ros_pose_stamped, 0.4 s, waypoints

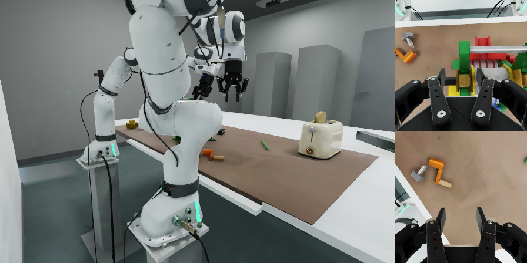R 343 -315 272, 0 -1 -100, 90 -43 0, 51. L 393 -10 247, -51 1 -86, 4 100 -1, 54. Camera -346 -914 327, 62 75 -22, 77 -64 0
right_pose: {position: {x: 0.3434, y: -0.3155, z: 0.2717}, orientation: {x: 0.845, y: 0.535, z: -0.005, w: 0.004}}
right_gripper: {position: 0.0510}
left_pose: {position: {x: 0.3934, y: -0.0101, z: 0.2471}, orientation: {x: -0.021, y: -0.964, z: 0.001, w: 0.266}}
left_gripper: {position: 0.0538}

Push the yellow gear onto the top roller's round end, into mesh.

left_pose: {position: {x: 0.3979, y: -0.0056, z: 0.2442}, orientation: {x: -0.016, y: -0.962, z: 0.000, w: 0.272}}
left_gripper: {position: 0.0542}
